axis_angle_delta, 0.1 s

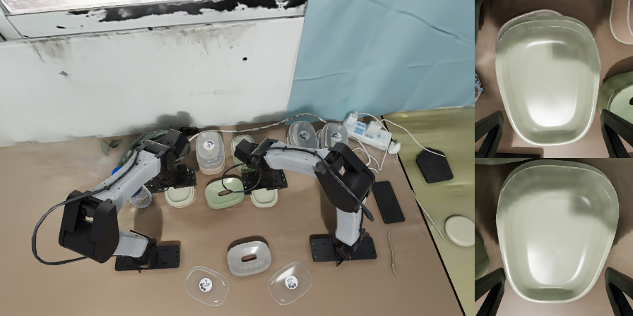R 212 -75 28, -5 -5 -100, 14 -99 4, 97. L 216 218 84, 4 -2 -100, 14 -99 3, 97. Camera -151 24 973, 46 -1 -89, -4 -100 -1

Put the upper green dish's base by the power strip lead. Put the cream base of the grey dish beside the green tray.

right position: 1.1 -0.1 1.2; rotation: 0.43 -0.51 -0.74 3.7; gripper: 9.8
left position: 1.1 0.1 0.7; rotation: -0.15 -0.66 0.74 2.1; gripper: 9.8
